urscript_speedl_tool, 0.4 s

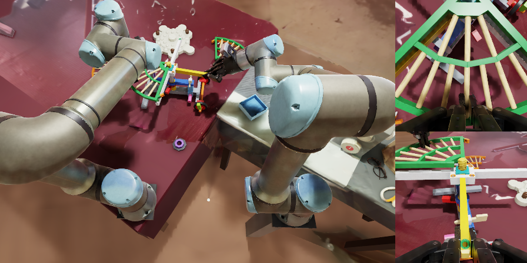R 29 791 695, -74 65 18, 24 0 97, 13. L -266 764 650, 1 100 2, 53 1 -85, 8. Camera 975, -1 88 47, 100 1 0

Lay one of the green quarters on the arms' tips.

speedl(in_tool([0.000, 0.000, 0.000, 0.00, 0.00, 0.00]), a=5) # right
rq_move(254) # right
speedl(in_tool([0.000, -0.001, 0.008, 0.00, 0.00, 0.00]), a=5) # left
rq_move(255) # left
